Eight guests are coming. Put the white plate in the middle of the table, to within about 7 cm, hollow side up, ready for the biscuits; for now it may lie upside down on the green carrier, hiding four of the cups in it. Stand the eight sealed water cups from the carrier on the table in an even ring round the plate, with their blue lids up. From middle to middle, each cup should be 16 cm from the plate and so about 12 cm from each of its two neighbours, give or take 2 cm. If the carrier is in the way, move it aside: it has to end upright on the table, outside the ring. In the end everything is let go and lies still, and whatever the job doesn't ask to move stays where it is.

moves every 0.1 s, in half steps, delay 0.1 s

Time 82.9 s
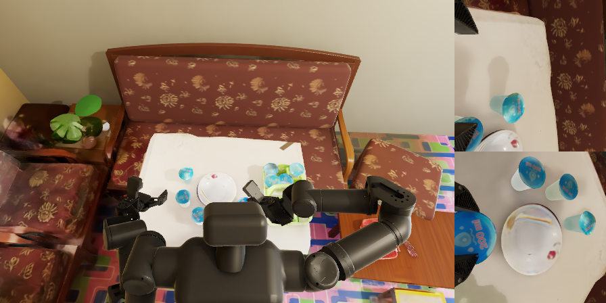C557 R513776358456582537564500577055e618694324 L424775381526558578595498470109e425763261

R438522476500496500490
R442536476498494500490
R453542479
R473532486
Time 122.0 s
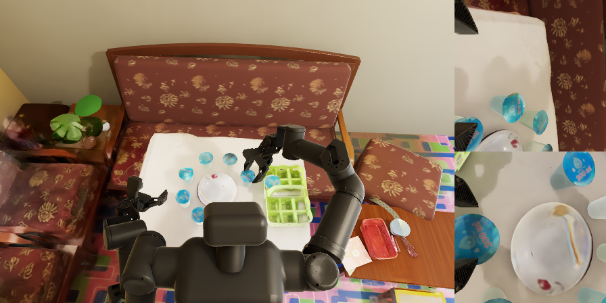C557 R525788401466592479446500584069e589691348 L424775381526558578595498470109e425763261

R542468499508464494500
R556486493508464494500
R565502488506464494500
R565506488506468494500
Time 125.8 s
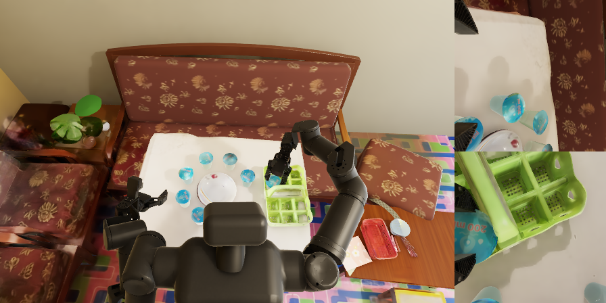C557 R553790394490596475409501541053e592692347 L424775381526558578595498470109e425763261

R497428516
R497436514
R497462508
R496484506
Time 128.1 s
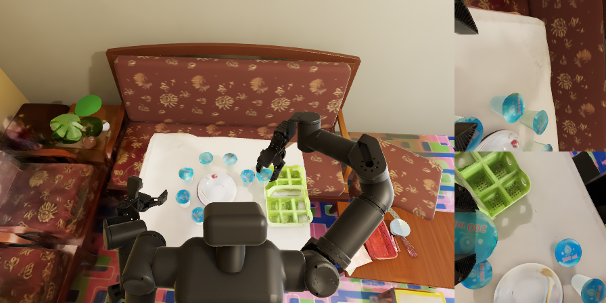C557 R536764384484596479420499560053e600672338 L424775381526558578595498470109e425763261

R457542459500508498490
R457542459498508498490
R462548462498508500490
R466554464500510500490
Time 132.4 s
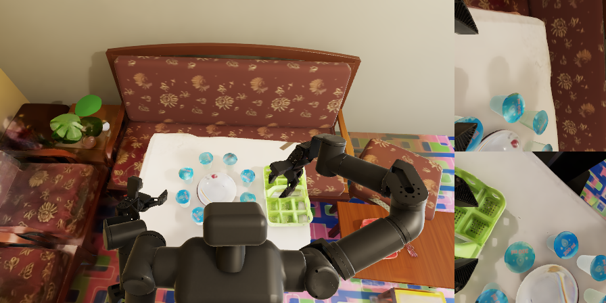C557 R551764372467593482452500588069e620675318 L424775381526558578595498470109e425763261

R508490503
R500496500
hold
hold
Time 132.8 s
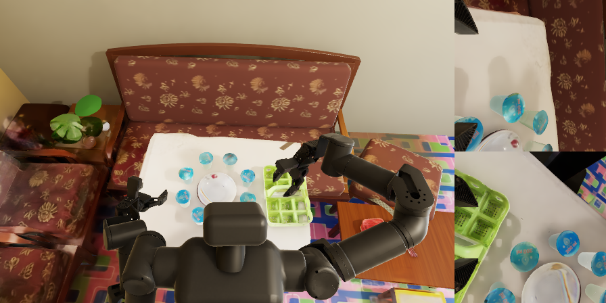C557 R552763373466592482453500588069e621676315 L424775381526558578595498470109e425763261

hold
hold
hold
hold
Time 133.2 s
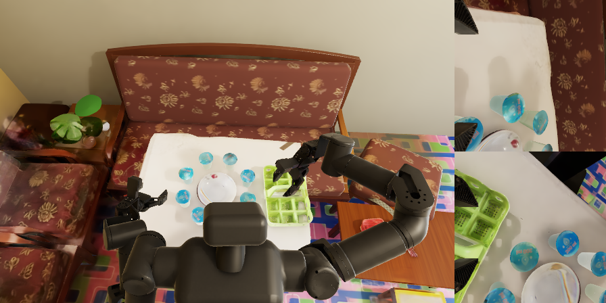C557 R552763373466592482453500588069e621676315 L424775381526558578595498470109e425763261

hold
hold
hold
hold
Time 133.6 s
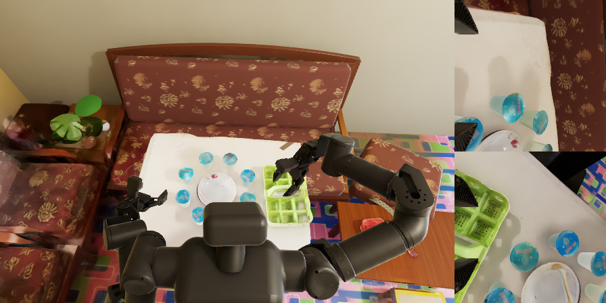C557 R552763373466592482453500588069e621676315 L424775381526558578595498470109e425763261

hold
hold
hold
hold
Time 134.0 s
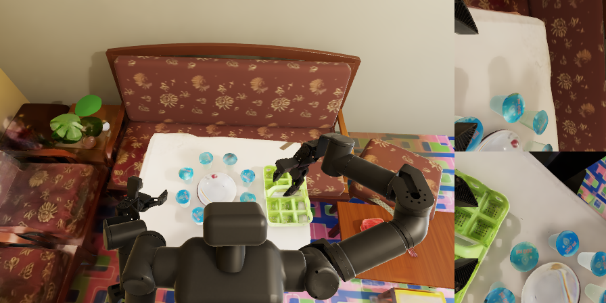C557 R552763373466592482453500588069e621676315 L424775381526558578595498470109e425763261

done
